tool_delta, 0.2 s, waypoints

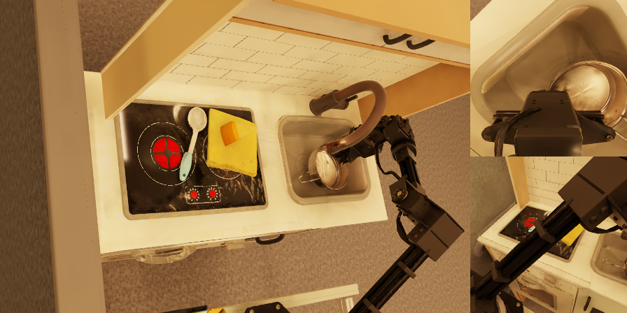R 749 706 338, 0 100 -2, -46 -1 -89, 7. Camera 700, 54 78 31, 82 -57 0

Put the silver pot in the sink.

R497501514501500500493
